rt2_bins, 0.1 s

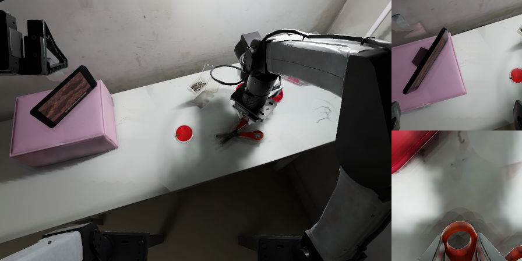R 345 -125 29, -2 0 -100, -66 -75 2, 28. L 276 272 324, 49 0 -87, 1 -100 1, 98. Camera 48 5 569, 42 3 -91, 2 -100 -2

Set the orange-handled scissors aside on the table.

0 128 129 126 128 128 128 196 128 128 128 128 128 128 0
